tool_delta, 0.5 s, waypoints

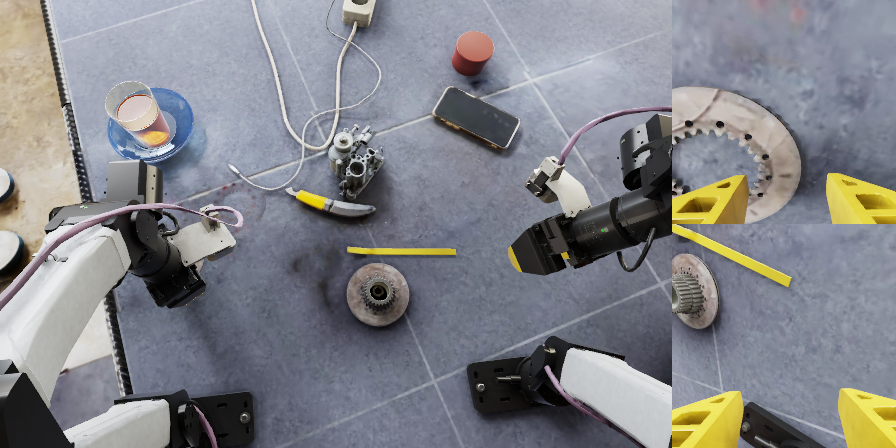R 265 582 144, -46 88 -6, 82 45 35, 49. L -239 671 129, 0 100 -1, 59 -1 -81, 40. Camera 694, 0 95 30, 100 0 0

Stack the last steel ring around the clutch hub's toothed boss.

R500500500500500500499 L501498516501501500501
